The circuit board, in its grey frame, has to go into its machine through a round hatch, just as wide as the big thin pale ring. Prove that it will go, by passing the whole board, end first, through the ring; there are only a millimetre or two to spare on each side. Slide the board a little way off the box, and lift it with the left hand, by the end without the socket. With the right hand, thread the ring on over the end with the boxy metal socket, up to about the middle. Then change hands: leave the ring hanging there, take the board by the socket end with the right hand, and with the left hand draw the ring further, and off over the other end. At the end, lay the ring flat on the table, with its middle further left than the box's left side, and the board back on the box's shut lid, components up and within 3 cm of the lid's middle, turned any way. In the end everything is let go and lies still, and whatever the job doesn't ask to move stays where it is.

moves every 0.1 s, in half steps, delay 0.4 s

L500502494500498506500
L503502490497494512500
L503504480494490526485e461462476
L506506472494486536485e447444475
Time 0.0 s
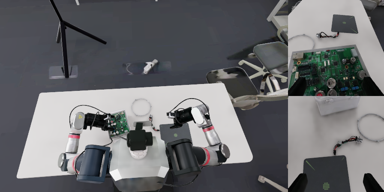C560 R546775358438578501502500600088e602739296 L443776355583556506511495401088e390747287

L506510462492486542479
L506510460491484544487
L508506462493484544481e463444518
L508506462491484544487e464440538
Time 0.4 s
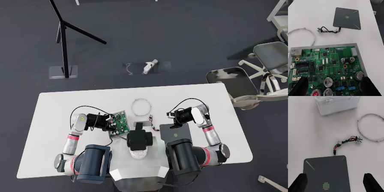C560 R546775358438578501502500600088e602739296 L444776353574566510519494402078e387744285

L508506466494488542480
L508506468494488538486
L509514481496492526490e503484554
L513522491499496516500e501482546
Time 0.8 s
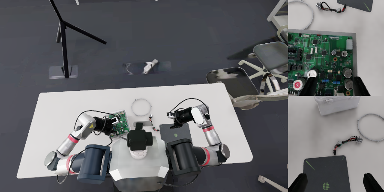C560 R546775358438578501502500600088e602739296 L445778345548587512534494406053e379734285

L506526498499498510500
L508524500
L504518502e493482512
L504510502e487468515
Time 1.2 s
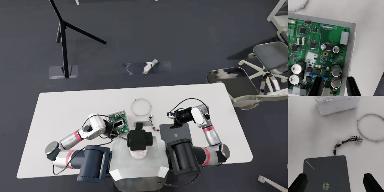C560 R546775358438578501502500600088e602739296 L446781340526596511543499410035e378730295

L498502502
hold
hold
hold
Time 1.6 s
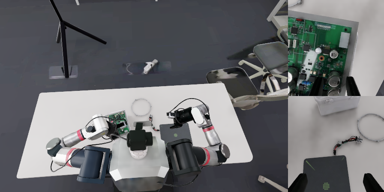C560 R546775358438578501502500600088e602739296 L448785339523597511543500410034e379729299

R496504508500504500500
R491510515500510500500 L498500500
R482520529500520500493e508488504 L496498498500502500474e487466509
R474528541500526500493e510484509 L496498498500502500475e485458511
R475534543500528498491 L496498500500502500486
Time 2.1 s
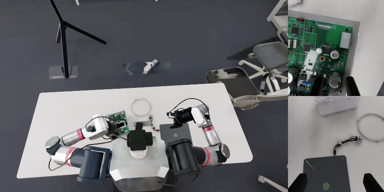C560 R546776358438578501502500600088e602739297 L448785340523597511543500410034e378726300

R471534546500530498494 L500498500500500500490
R469532546500530500492e487510517 L498498500500504500490
R469532546500530500494e487510519 L494498502500506500490e492470506
R473534546500530498492 L484498503502518498490e486454503
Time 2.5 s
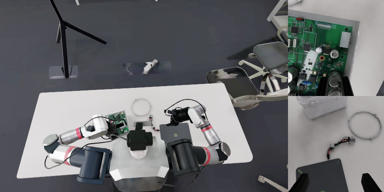C560 R542780364439578511518500598081e603739298 L447785339523597511543500410019e376721302

R467532548500530500494 L474496504502532500490
R467532548500528500491 L468498504500538500490
R469532546502528500494 L465498508500540500490
R469530546502530500492 L465498512502540500490
